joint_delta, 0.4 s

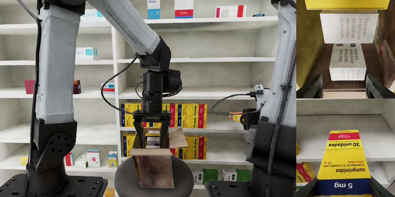R joints -37 95 9 59 -35 -15, 306 -322 150, 93 0 -36, 0 -100 -1, 49. L joints -45 100 60 -59 8 -45, 165 14 132, -20 1 -98, 1 -100 -2, 50. Camera -278 -8 368, 97 6 -24, 6 -100 -1

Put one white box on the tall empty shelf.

R529868702790517591498 L497523469565498494494
